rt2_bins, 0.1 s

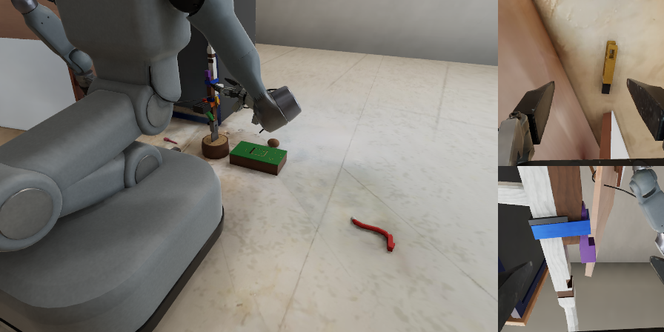R 391 -35 368, 14 96 24, -99 13 5, 101. L 258 568 135, 10 8 -99, -98 18 -8, 64. Camera -670 -640 755, 76 33 -56, 40 -92 0

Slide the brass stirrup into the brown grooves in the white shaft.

0 128 128 128 128 128 128 1 128 131 125 130 128 127 97
